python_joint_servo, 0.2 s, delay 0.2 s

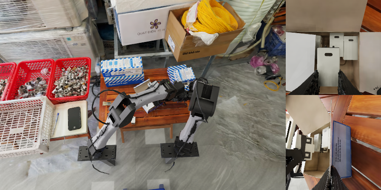R joints -20 110 58 -50 -61 -40, 311 -185 65, 21 85 -48, 34 -52 -78, 1. L joints -60 131 114 -74 -28 -93, 292 -110 88, 39 25 -89, 53 -85 0, 22. Camera -166 -27 983, 48 -1 -88, -3 -100 -1
right.servo_j([-0.354, 1.917, 1.013, -0.869, -1.070, -0.704])
right.gripper.move(0.001)
left.servo_j([-1.048, 2.282, 1.990, -1.294, -0.480, -1.617])
left.gripper.move(0.022)

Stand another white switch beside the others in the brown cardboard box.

right.gripper.move(0.000)
left.servo_j([-1.060, 2.286, 1.951, -1.255, -0.481, -1.636])
left.gripper.move(0.015)
